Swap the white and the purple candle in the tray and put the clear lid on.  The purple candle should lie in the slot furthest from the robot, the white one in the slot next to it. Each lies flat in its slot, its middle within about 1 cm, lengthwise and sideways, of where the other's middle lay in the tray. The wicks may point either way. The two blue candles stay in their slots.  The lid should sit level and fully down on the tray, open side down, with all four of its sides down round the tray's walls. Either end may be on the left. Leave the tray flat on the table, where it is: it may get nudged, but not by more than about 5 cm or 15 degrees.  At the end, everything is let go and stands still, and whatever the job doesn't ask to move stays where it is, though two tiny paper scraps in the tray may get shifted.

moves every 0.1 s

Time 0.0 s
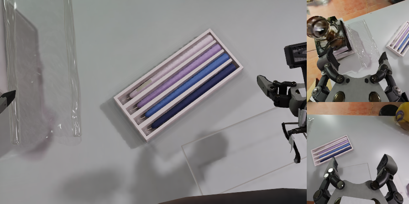C575 R565711324484558580598499520121e584703202 L419705315517558579598501479121e439699200

R494503502499495496460 L508503501500505505460
R487506505499489493460 L515506502500510510460
R474511511498478486460 L531513503500519520460
R465515514497470481460 L542518503500526528460
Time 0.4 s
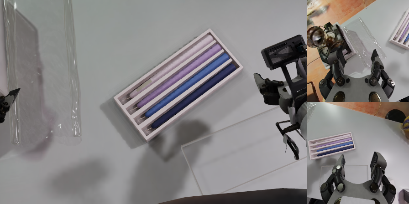C575 R557714326475563573590487542072e588702209 L427709316519562576589522460071e435698200

R460517517499465479461 L552520504501532531470e457488496
R459517519500462479475 L553521504501535531484e447482504
R459518519502461480490 L552525502501537532500
R459517521504460482500 L553523504502537531500
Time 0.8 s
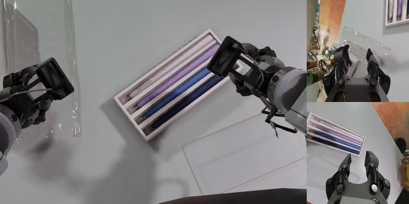C575 R539722332457572555547466581041e596697228 L448717318524571567542554427049e419692203

R459518520505460485500 L554521505503538529500e461474539
R460518520506460487500e509467558 L554520506504539528500e462468548
R461518520508460489500e508459560 L549521506505540528500
R465520520509459489500 L551521505505541526500
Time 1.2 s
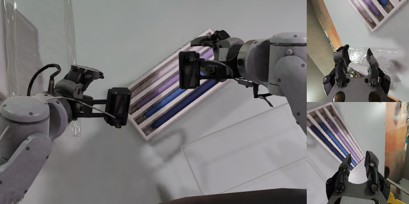C575 R521729339443574534491453588041e597685249 L470725321530578555476562426049e408681221

R470522517508465491500 L548521506505539524500
R473526515507469493500e481453551 L546520506505538522500e502460563
R484529510505480495500e482467535 L534521506504529516500e506466551
R499529508503491495500 L521522506504521512500
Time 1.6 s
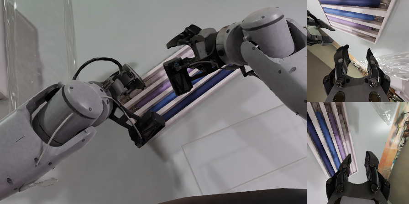C575 R512739343438576520460447575041e592672264 L486734323533583545431554452049e408670241

R502522503501497497500 L510525503502510507500
R499516500 L504524500501503503500
R498507500 L500518500
R499503499 L500514498e501496505
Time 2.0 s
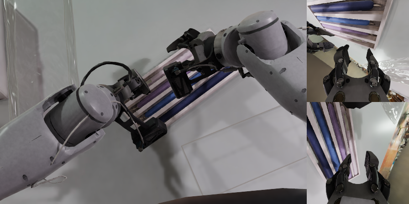C575 R512744343439577519458448574041e589672266 L488742323532583545426552457049e411669244

R500500500 L501507499e500494506
Re501496502 L499502501
L499500502
hold
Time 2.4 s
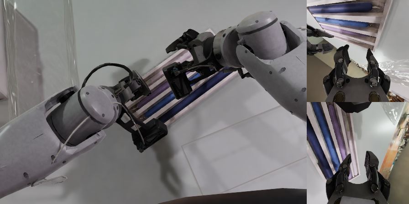C575 R512744343439577519458448574041e589671266 L488743323532584545426551457049e411668246

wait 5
R500501500 L500501500
R500502499 L500502500
R500503499 L500506500
R499504498 L500509499
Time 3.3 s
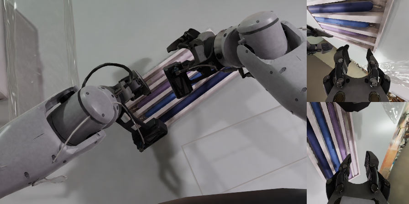C575 R512745344439577520458448574041e589671266 L488744324532583545426552457049e412668246

R499506498 L500509498499500500500
R499506497 L501508498498500499500e501496505
R499506497 L502506499497500498500e501493506
R499506497e499496503 L500504500496500498500
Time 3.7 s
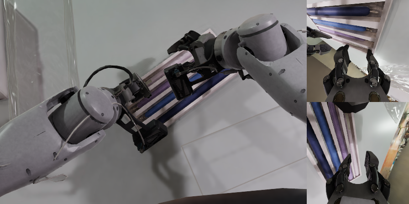C575 R512747343439577520458448574041e589671266 L488747323534584542427552455049e412667247

R499505498e500495503 L501502500496500497500
R501503499 L501502501496500496500
L501503501495500496500
L501504501495500497500
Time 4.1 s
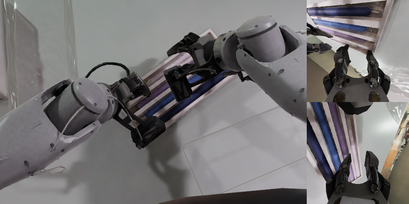C575 R512748343439577519458448574041e589670267 L489748324538585537430553452049e413666248

L502506502495500497500
L502507503496500497500
L502508504497500498500
L503507503498500498500
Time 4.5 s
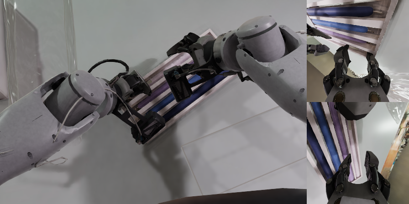C575 R512748343439577519458448574041e589670267 L490751325542585533432553449049e415666250

L503506503
L502505502e505497505
L501504501e503497505
Re500495503 L500502500
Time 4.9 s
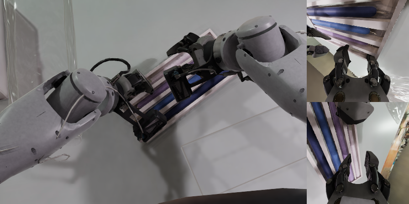C575 R512748342439577519458448574041e589670267 L491752326542585532433553449049e417666251

Re500495503 L500502500
L500502499
L500502499
L499502499
L499502499
L499502499
L499502499
L499502499
L499502499
L499502499
L499502499
L499502499
L499502499
R500501501 L499502499
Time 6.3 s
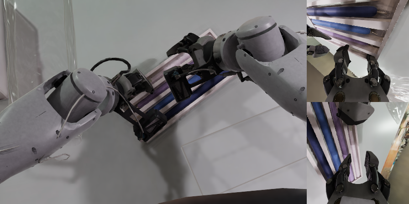C575 R512748343439577519458448574041e589669267 L491753326543585532433553449049e417666251

L499502499
R499502500 L500502499
R499503499
R499504498 L501501500
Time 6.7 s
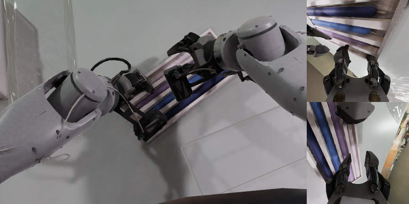C575 R512748343439577520458448574041e589669267 L491752326542585532433553449049e417666252

R500505497 L502501501
R500504497 L503501502
R500505497 L503501502
R500505496 L503500502
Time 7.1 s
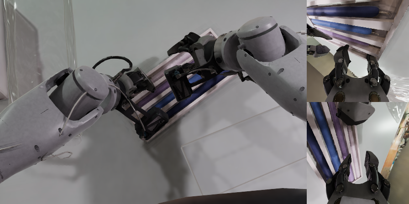C575 R513748343439576520458447574040e589669267 L491753327542585532432553449049e418666252

R500504496 L503500502
R500504496 L503499501
R499504496 L502498501
R499504496 L502495501
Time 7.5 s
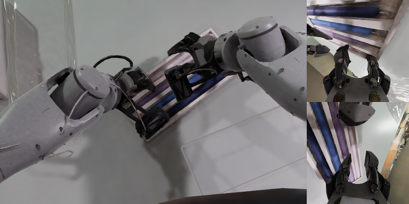C575 R513748343439576520458447574040e589669267 L492752327542585532432553449049e419666253

R500504496 L502492501
R500504496 L503489502
R500504496 L503487503
R499504496e500496502 L503486503
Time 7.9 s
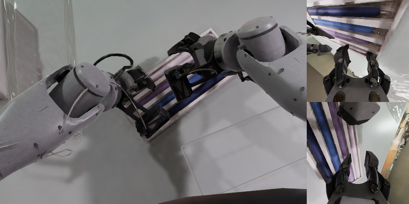C575 R512748343438576520459447574040e589669267 L492750327541585531432552448049e418665253

R499504496e500496502 L503484504
R501504497 L503483505
R501504497 L503482505
R501504497 L504482505
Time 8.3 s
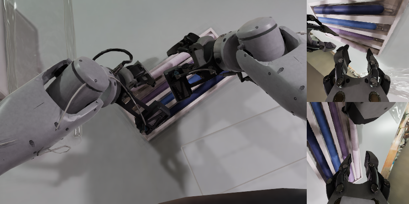C575 R512748343438576520458447574039e589668268 L491745328541586531432552448049e417663253

R501504497 L505482505e498488506
R501504497 L505482504e498487506
R501504497 L505482504
R501504497 L506484503
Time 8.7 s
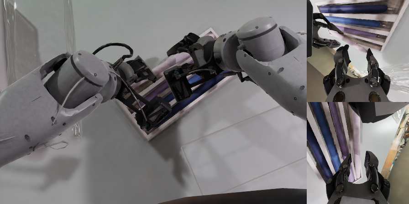C575 R512748343438576520458447574039e589668268 L492740329541586531432552448049e415659255

R501504497 L505486503
R501504497 L505488503
R501504497 L504491502
R501504497 L504493502
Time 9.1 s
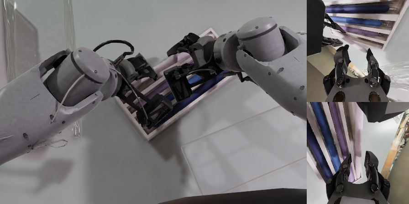C575 R512748343438576520458447574039e589668268 L492737329541585532432552448049e415658255

R501504497 L504495502e501494504
R501504497 L503496502e501494504
R501504497 L503496502
R501504497 L503496502
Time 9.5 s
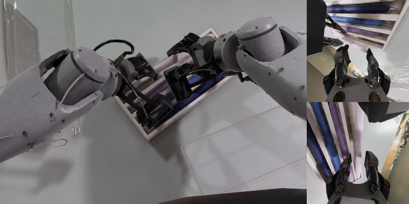C575 R512748343438576520458447574039e589668268 L493737329541585532432552448049e415657256

R501504497 L503496502
R501504497 L503496501
R501504497 L503496501
R501504497 L503497501
R501504497 L503497501
R501504497 L503497501
R501504497 L503497501
R501504497 L503497501
R501504497 L503497501
R501504497 L503497501
R501504497 L503498501
R501504497 L503498501
R501504497 L503498501
R501504497 L502498501
R501503497499500500461 L502498501
R501503497499500500461 L502498501
R500499499499500500474
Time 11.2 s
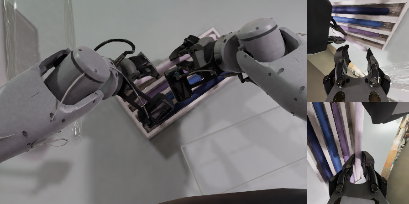C575 R513749343439576520458447574017e589668268 L494736329542585532432553449049e415657256

R500499498499500500484
R499497499500500499484 L496499498
R499495499501500499483 L492498495e492491499
R497493500503500498490 L485497485e483488494
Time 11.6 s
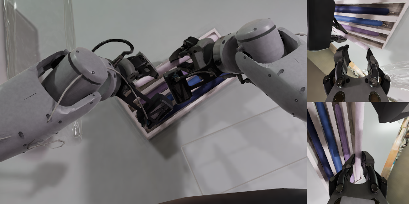C575 R513749342441578520457448574017e590668268 L492735328543584533433554449049e413655255

R497492502505500496490 L479498476499501502500
R495492501506500493490 L477497471498502501500
R495492501508500491490 L477496469
R496491501508500491490 L481497475
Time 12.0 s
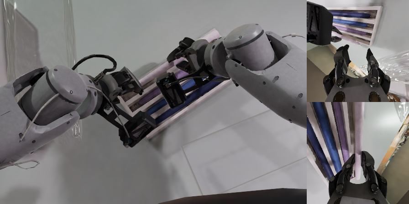C575 R512747342450582528451447569017e592668267 L484732319543585532432553450049e403651249

R498491500507500491490e502493503 L487500480499501501500
R509490500503500493490e508489503 L493502488
R520489501501500495490 L495504494
R537489503499501495490 L498504496
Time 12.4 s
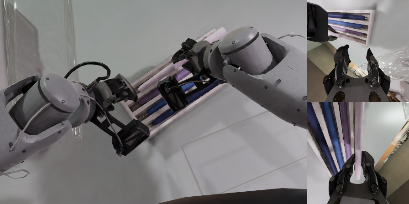C575 R518745341459586530445450567017e596665268 L483731316543585532431553451049e400650247

R544490501496501496490 L498504496
R552492502495501496490 L498504496e499494502
R557495503495501496490 L498504497e499494502
R561497502495501495490e524475498 L497503498
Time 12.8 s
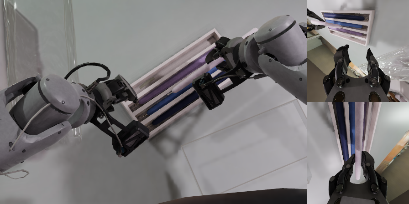C575 R537744340464591523443459571017e605659266 L482732315543585531431553451049e400649247

R562497502495501495490e520473499 L498503498
R563496504495500495490 L498503497
R563497504495500494490 L498503497
R554504503495501495490 L498503497
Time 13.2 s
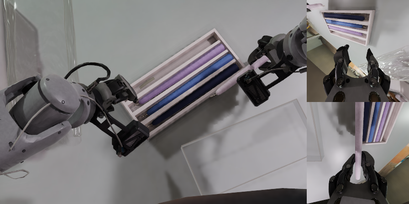C575 R561745339470594514439470574017e611652266 L482732315543585531431553451049e400649247

R543510503496501496490 L498503497
R526520503 L498503497
R511527503 L499502498e500494502
R501527500 L499502498e500494503
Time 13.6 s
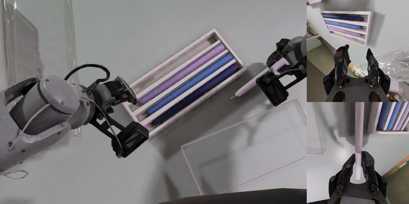C575 R571753340473596512439474575017e609653266 L482732315543585531431552450049e400648248

R499523500e486507506
R498513501e489502506
R499506501
R498500504
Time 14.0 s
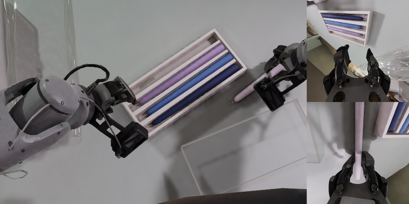C575 R571759339474596511439474575017e606655267 L482732315542585531431552450049e400647248

R498499503
R497498502
R498498502
R498498502
R498498502
R498498502
R498498502
R498499501
R498499501
R499499501
hold
R499499501
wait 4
R499499501500500500523
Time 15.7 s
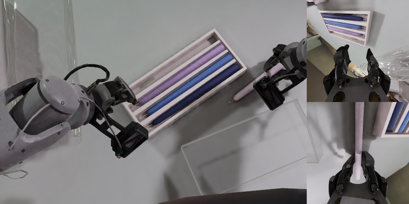C575 R571759340473596512439474575018e606655268 L482732315542585531431552450049e400647248

R499498501500500500523
R500493500500500500520
R501489499499500500505
R501477500 L501501501
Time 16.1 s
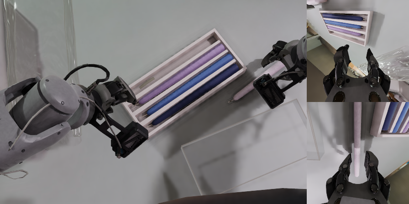C575 R570755340473596511439474575039e607653268 L482732315543585531431552450049e401648248

R499468500 L502502501
R488468501502501503500 L505505502502500501500
R478473501502501505500 L507508503504500502500
R463484498502501508500e502494500 L509512502504501503500
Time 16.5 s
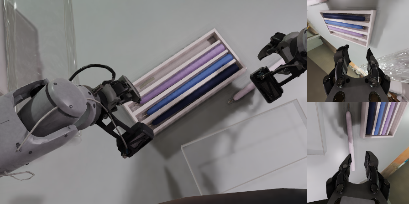C575 R563744340468594513442469575039e611649266 L484734316541585534430553453049e403649249

R452491498502502511500e497500502 L509513502503500503500
R448497495502501511500 L510513503503500503500
R445498495502501511500 L511513503504500503500
R443498495502501512500 L510513503504500503500
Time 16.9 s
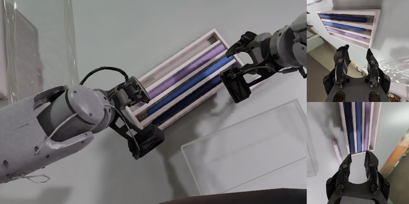C575 R543741340454587518450458576039e608651267 L489738318538584539428553456049e407652252

R443497495501501512500 L510513501503501503500
R447500495501501511500 L509512502503501503500
R449501496501501511500 L509512503504500503500
R464507495500501507500 L507510502503500502500
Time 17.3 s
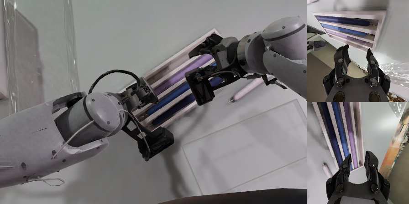C575 R522741339441578521459449576039e603656268 L493742319535583543425552459049e411656254

R477512496500501504500 L505508500
R490513498 L501504501
R497512498 L499502500
R501507499
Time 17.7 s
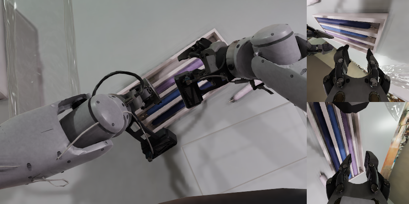C575 R518744338439576521461448576039e600659269 L494743319534583543425552459049e412657254

R501504499 L499501500
R501503499 L499502500
R501503498 L499502500
R501503498 L499501499
R501502498
R502502499
R502502499 L498502500
R502503498 L498502500
R502503499 L498501500
R502502499
R502502499
R501502498
R501503498
R501502498
R502502499
R502502499
R502503499 L500502500
R502505498 L500503500
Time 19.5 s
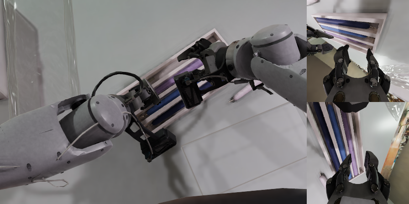C575 R518744338439576521461448576039e599659269 L493744319534583543425552459049e412657254

R502507498 L501506500
R502508497 L502507500
R501507498 L502507500499500500500
R501506498 L502506500498500499500
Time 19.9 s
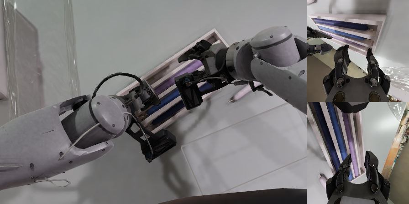C575 R518746338439576522461448576039e599660269 L494746319534584543425552459049e413658254

R501505498 L503504500496500497500
R502504498 L502503500495500497500
R501503498 L502502502495500497500
R501503499 L502502502495500496500
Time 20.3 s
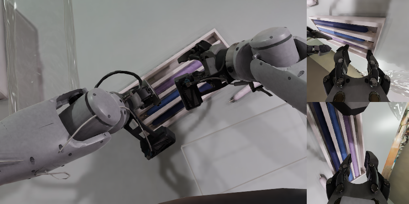C575 R518746338439576521461448576039e599660269 L494748319538585537427552455049e414658255

R501503499 L502503503495500496500
R501503498 L502504504496500497500
R501504498 L503505505497500497500
R502505498 L503507505497500497500
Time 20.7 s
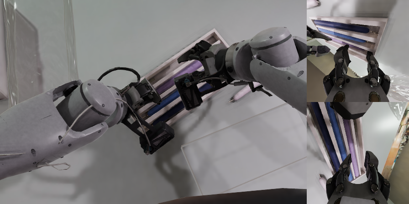C575 R518747338439576522461448576039e599660269 L495750320542585531429553453049e416658256

R502506498 L503507505
R502507498 L504507504
R501507497 L505504503
R502507497 L505503503
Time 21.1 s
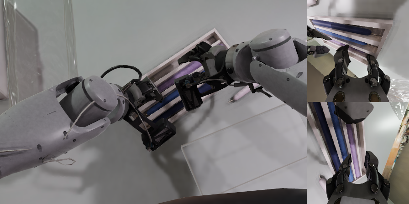C575 R518748338439576522461448576039e598661269 L496752321543585531430553452049e418659257

R502506497 L505501503
R502505498 L505501503
R502504498 L504500503
R502504497 L504500502
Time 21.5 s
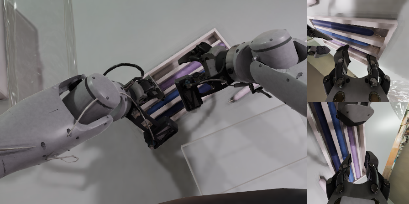C575 R518748338439576522461447576039e598661269 L497753322543585530430552452049e420659257

R502504497 L504499502
R501504497 L503498501
R501504497 L503495501
R502504497 L503492502
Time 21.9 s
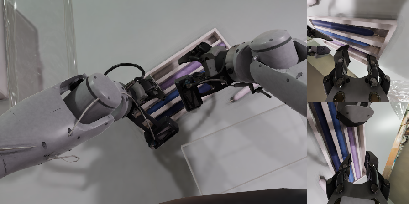C575 R518748338439576522461447576039e598661269 L497752322542585530430552452049e420659257

R502504497 L503489502
R502504497 L503487503
R502504497 L504486504
R501504497 L504484505
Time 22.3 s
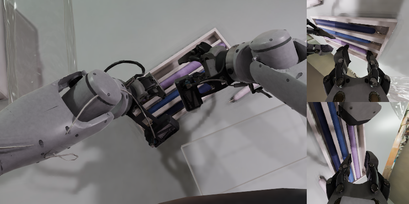C575 R518748338439576522461447576039e598661269 L497749322542586530429552451049e419658258

R501504497 L504483506
R501504497 L504482506
R501504497 L505482505
R501504497 L505481505
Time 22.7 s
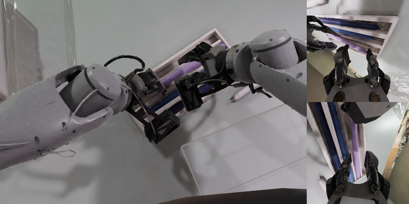C575 R518748338439576522461447576039e598661269 L497744323542586530429551451049e417655258

R501504497 L506482505
R501504497 L506482505
R501504497 L506483505
R501504497 L506484504
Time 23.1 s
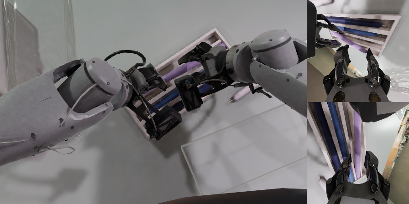C575 R518748338439576522461447576039e598661269 L498739324542586530429551451049e417653258

R501504497 L506488503
R501504497 L505491503
R501504497 L505493502
R501504497 L505494502
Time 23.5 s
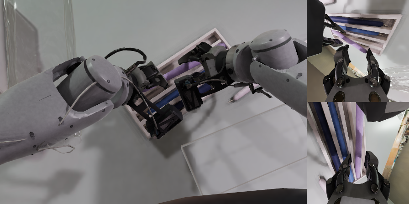C575 R518748338439576522461447576039e598661269 L498737324542586530429552451049e416653259

R501504497 L504495502
R501504497 L504496502
R501504497 L504496502
R501504497 L504496502
R501504497 L504496502
R501504497 L504496502
R501504497 L504496502
R501504497 L504497501
R501504497 L504497501
R501504497 L504497501
R501504497 L504497501
R501504497 L503497501
R501504497 L503497501
R501504497 L503497501
R501504497 L503497501
R501504497 L503497501
R501504497 L503498501
R501503497500499500461 L503498501
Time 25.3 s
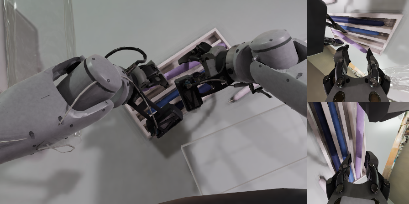C575 R518749338439576522461447576033e598661268 L499736325543585530430552452049e416653259

R501503497500499500461 L503498501
R501499499500500500474 L500499499
R501499498499500499484 L498498500
R500497499499500499484 L489496495
